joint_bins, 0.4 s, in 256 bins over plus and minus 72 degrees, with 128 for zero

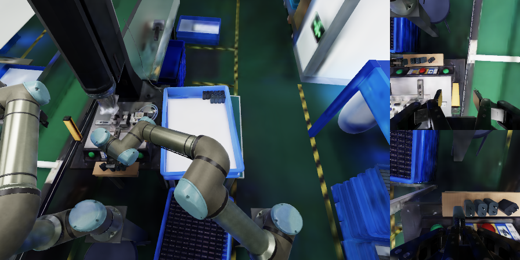R joints 149 -41 63 -116 -96 60, 313 355 43, 12 0 -99, 0 100 0, 4. L joints 110 -104 103 -93 -92 21, 340 643 337, 8 0 -100, 0 100 0, 59. Camera -145 -28 1070, 54 0 -84, 2 -100 1

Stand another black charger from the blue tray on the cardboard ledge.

128 132 130 122 128 128 0 128 128 128 128 128 128 174
